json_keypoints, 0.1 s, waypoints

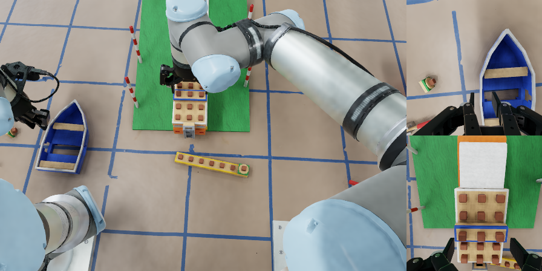R 433 5 175, 2 1 -100, 2 -100 -1, 87. L 341 434 102, 0 -1 -100, -10 -99 1, 33. Camera -4 -44 900, 39 1 -92, 5 -100 1
{"right": {"points": [431.0, 3.7, 294.5, 432.1, 58.2, 175.0, 434.2, -48.7, 174.0]}, "left": {"points": [341.2, 434.5, 222.3, 338.0, 407.6, 102.5, 343.4, 460.0, 102.2]}}

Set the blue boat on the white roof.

{"right": {"points": [430.7, 4.9, 317.7, 432.5, 59.3, 197.9, 434.7, -48.3, 197.5]}, "left": {"points": [341.6, 434.5, 223.1, 338.5, 407.6, 103.3, 343.8, 459.9, 102.9]}}
